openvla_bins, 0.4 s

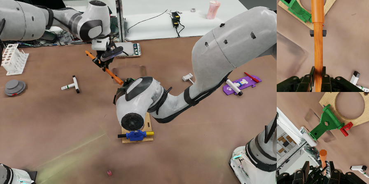R -76 -28 851, -15 -34 93, -58 79 19, 44. L -183 -132 985, -7 66 75, -73 47 -49, 17. Camera 857, 0 -62 -79

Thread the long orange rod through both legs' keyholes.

128 128 128 128 128 128 129 128 128 128 128 128 128 1
